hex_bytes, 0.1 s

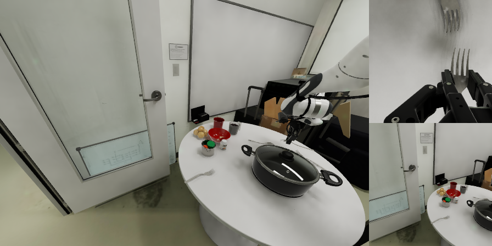R 693 472 651, 2 100 3, 54 -4 84, 24. Camera 537, 1 47 88, 100 -1 0

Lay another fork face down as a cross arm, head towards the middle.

7B385282B80380A75CFFB
